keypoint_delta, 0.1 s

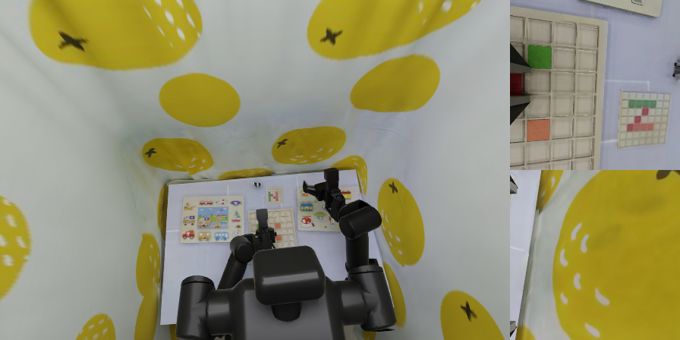R 242 1029 422, -21 58 79, 97 3 23, 107. L 31 1214 236, 7 91 41, 99 -10 7, 24. Camera 1249, -2 91 41, 100 2 0

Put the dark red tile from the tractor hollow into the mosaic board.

L499506501494501499505500500
